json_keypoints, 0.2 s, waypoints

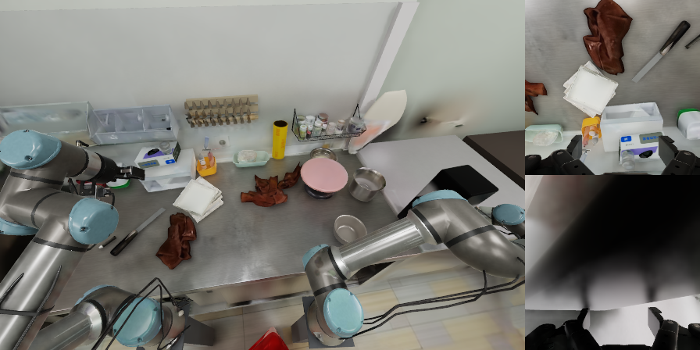R 426 -918 52, 56 53 -64, 72 7 69, 71. L 371 374 410, 51 0 -86, -3 100 -1, 88. Camera -84 -54 925, 66 -3 -75, -3 -100 0
{"right": {"points": [359.9, -981.7, 128.1, 393.8, -921.0, 20.3, 459.2, -914.3, 82.8]}, "left": {"points": [310.0, 373.7, 513.7, 369.6, 427.9, 409.8, 372.6, 320.4, 411.1]}}

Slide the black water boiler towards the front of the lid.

{"right": {"points": [360.1, -977.3, 130.3, 393.9, -916.8, 22.4, 459.1, -909.9, 84.4]}}
